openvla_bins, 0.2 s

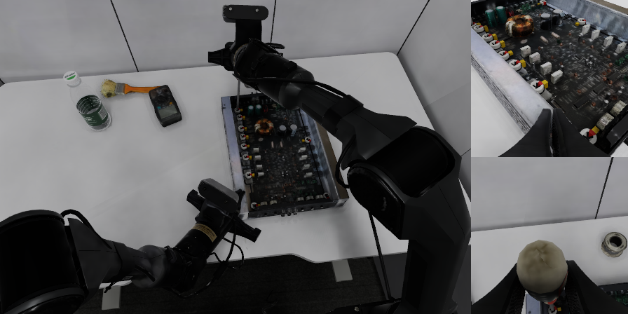R 12 -224 680, -10 -38 92, 100 -2 10, 28. L 7 86 682, 47 -45 76, 85 46 -25, 0. Camera 700, 0 -49 -87

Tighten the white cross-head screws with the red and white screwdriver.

128 130 126 130 142 152 0 128 128 128 128 128 128 0
